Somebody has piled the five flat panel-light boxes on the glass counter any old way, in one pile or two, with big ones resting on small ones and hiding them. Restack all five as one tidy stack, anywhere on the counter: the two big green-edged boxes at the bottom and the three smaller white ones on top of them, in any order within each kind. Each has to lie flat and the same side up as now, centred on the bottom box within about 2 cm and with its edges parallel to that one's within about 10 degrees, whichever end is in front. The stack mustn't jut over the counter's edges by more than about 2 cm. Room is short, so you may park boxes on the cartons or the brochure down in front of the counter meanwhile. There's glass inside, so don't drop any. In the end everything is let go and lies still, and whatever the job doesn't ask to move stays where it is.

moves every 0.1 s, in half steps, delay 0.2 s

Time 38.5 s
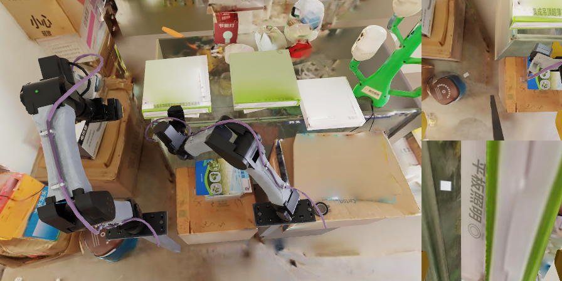C561 R462712396496535594493406535092 L415652357499590544600497508093

R480470526508498509500
R481468519508498509500
R482468517508498509500
R482466517508498509500
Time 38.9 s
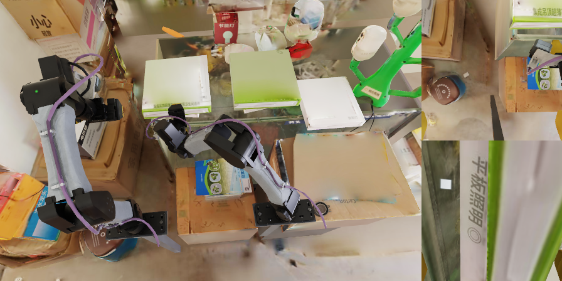C561 R463713398497535594493407535092 L415652357499590544600497508093

R482466517508498509500
R482468517508498509500
R482468517508498511500
R484468517508500513500
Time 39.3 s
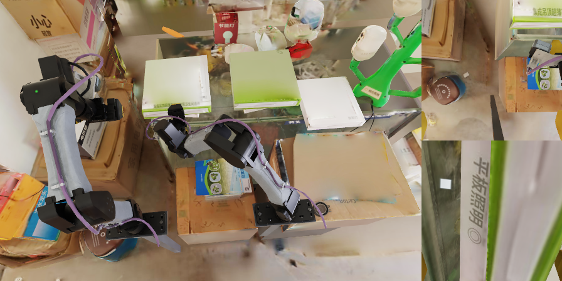C561 R462713398497535594492407535092 L415652357499590544600497508093

R486468516508500515500
R488468516508502515500
R490468516506502515500
R490468516506502515500
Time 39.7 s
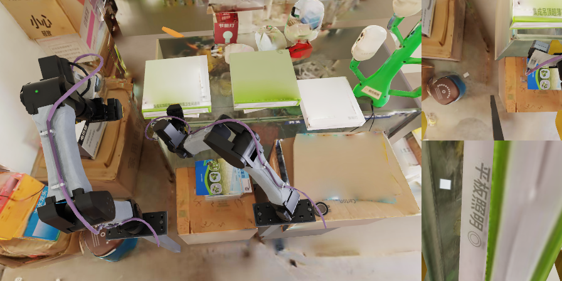C561 R461713398496536593489407535092 L415652357499590544600497508093

R490468516508502515500
R492468515508502515500
R492468515508504515500
R492468515508504515500
R492468515508504515500
R492468515508504515500
R492468515508504515500
R495474497508504515500
R497478482508504515500
R499478480508504515500
R501474480506504511500
R511478480503504504500
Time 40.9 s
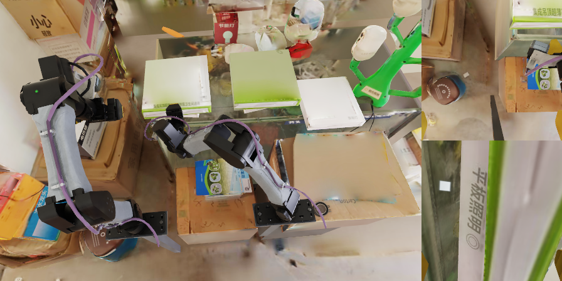C561 R460711398494534594492406534093 L415652357499590544600497508093

R515480479
R515474477
R514474486
R515474490
R513474494
R512474498
R508476501
R511478504
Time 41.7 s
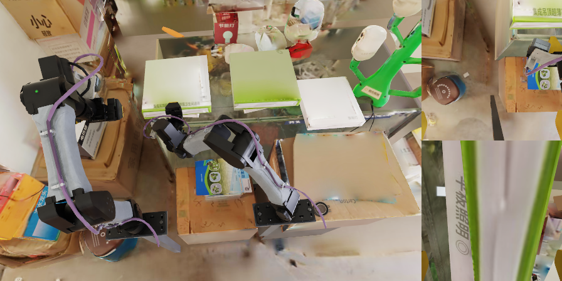C561 R459709399493532595497405532093 L415652357499590544600497508093

R510484500
R511490492497502494500
R508494487497500492500
R508496485497500492500
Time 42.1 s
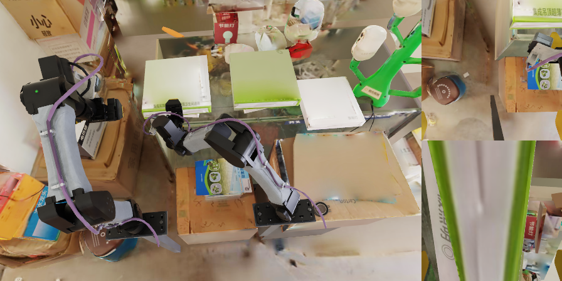C561 R459707401494530595499405530093 L415652357499590544600497508093

R508496485497500492500
R508496485497500492500
R510496486497500492500
R511496490497500492500
R511494490
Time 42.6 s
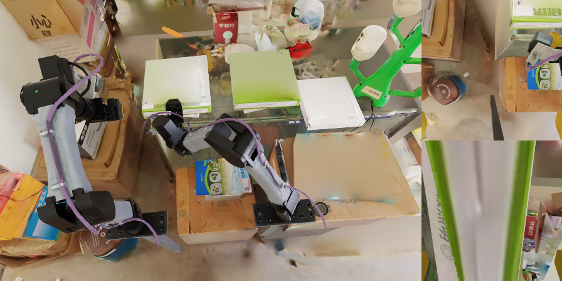C561 R459707401494531595499405531093 L415652357499590544600497508093

R509498491
R507506493
R503510495
R501508496
